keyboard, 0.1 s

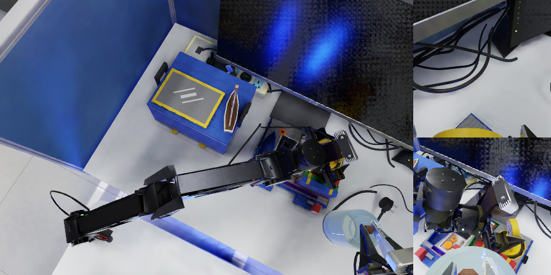R 298 528 -27, -14 37 92, 99 0 15, 15. L 359 720 166, 90 35 26, 27 1 -96, 69. Camera 828, 0 96 28, 100 0 0

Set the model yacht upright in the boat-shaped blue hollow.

R> x15 L> a15 r5 s4
